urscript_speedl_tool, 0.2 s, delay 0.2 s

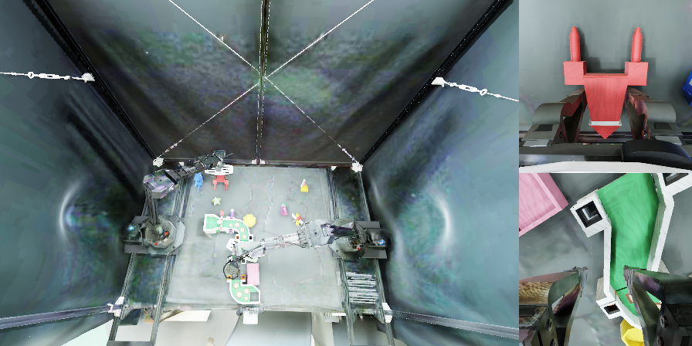R -35 1176 170, 8 99 13, -89 1 46, 32. L -191 1201 572, 1 100 8, -100 1 1, 41. Camera 1226, 2 90 45, 100 -2 0

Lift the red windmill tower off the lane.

speedl(in_tool([0.002, -0.001, 0.023, 0.00, -0.02, -0.01]), a=5) # right
rq_move(128) # right
speedl(in_tool([0.000, 0.000, 0.000, 0.00, 0.00, 0.00]), a=5) # left
rq_move(255) # left
